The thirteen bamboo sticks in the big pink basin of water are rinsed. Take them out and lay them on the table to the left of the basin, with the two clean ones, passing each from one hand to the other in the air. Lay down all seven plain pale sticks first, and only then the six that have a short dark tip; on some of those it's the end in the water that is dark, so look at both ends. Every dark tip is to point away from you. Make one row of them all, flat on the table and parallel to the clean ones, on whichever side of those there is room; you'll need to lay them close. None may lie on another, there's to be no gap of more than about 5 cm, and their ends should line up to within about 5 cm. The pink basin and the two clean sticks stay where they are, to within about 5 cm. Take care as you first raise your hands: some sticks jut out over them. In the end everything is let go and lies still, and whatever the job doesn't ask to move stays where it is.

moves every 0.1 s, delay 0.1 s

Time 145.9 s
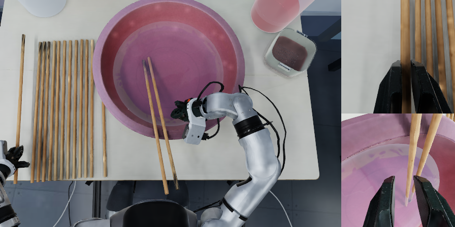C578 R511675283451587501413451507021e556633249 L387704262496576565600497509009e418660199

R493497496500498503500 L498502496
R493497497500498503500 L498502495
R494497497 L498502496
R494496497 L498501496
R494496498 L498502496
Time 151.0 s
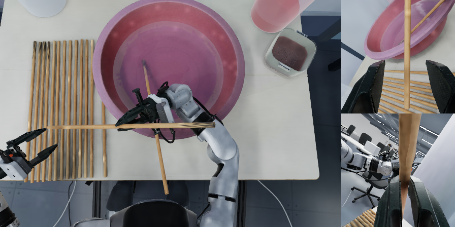C578 R475635267421473446466445577009e539652257 L432656265575525562538561430046e418661198

R502493497500498503493
R502493497500498503493
R502492497499499504493
R502492497499498504493
R502492497499499504493
R502492497499499504493
R502492497499499504493
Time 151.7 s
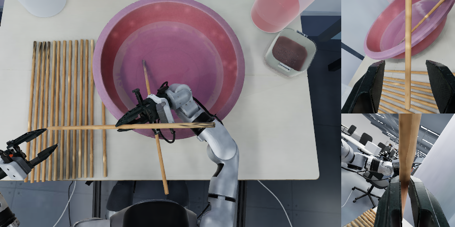C578 R475636267421473445466445576009e539652257 L432656265575525562538560430046e418661198

R502493497500499503493
R502493497500499503493
R502493497500499503493
R502493497499498503493
R502493497500498503493
R502493497500498503493 L505504504
R502492497499498504493 L510509508501501499500
R502492497499498504493 L518514514
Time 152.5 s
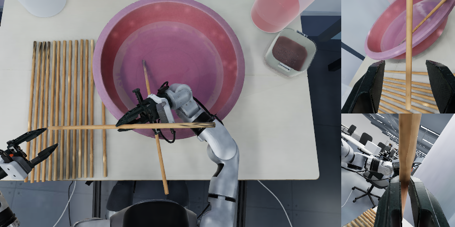C578 R475636267421473445466445576009e539652257 L433657266575524562539560430046e418661199

R502492496499498504493 L523516517501502499500
R501492497499499504493 L525514517
R501492497499499504493 L523513516e499500508
R502492498499499503493 L517509512
R502493497500499503493e500507499 L513506509
